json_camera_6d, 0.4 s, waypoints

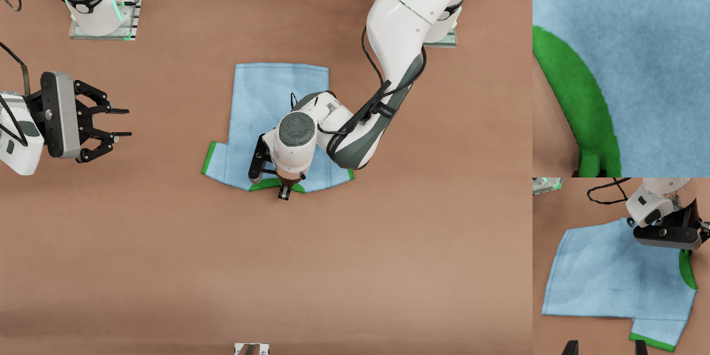R -267 -101 719, 59 -10 80, 9 99 5, 39. L 58 20 1071, -1 31 95, 27 -91 31, 12. Camera 1040, 0 -32 -95
{"right": {"position": [-0.267, -0.101, 0.719], "rotation": [0.804, -0.037, -0.593, 0.087, 0.995, 0.055], "gripper": 0.039}, "left": {"position": [0.058, 0.020, 1.071], "rotation": [-0.963, -0.259, 0.073, 0.268, -0.913, 0.307], "gripper": 0.012}}

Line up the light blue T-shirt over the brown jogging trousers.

{"right": {"position": [-0.267, -0.101, 0.719], "rotation": [0.804, -0.039, -0.594, 0.087, 0.995, 0.053], "gripper": 0.038}, "left": {"position": [0.060, 0.033, 1.063], "rotation": [-0.963, -0.259, 0.073, 0.268, -0.913, 0.307], "gripper": 0.000}}
